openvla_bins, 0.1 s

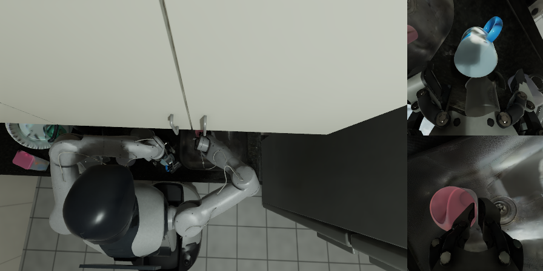R 15 -16 1331, -2 -28 96, 96 27 10, 5. L -222 123 1143, 5 27 96, -73 66 -15, 116. Camera 1424, 0 -22 -98

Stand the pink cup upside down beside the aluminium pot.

125 128 118 128 121 130 0 128 125 124 124 135 122 241
